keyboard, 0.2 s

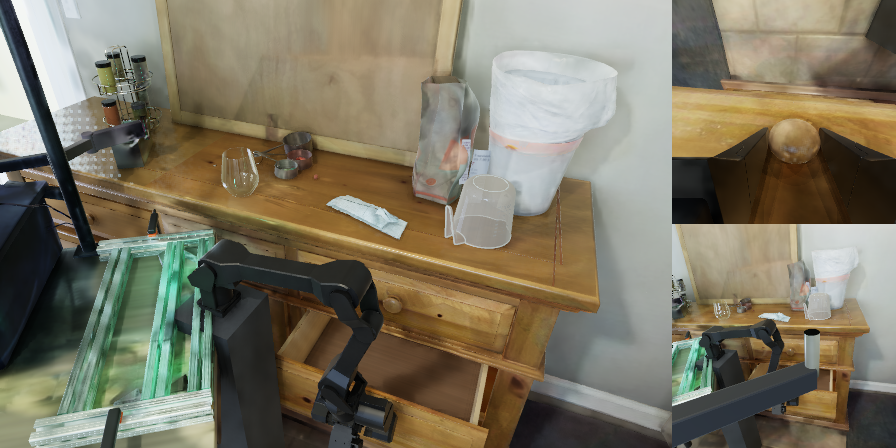R 59 979 624, 28 91 30, -91 14 39, 42. Camera 591, 0 56 83, 100 0 0

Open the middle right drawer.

> x1
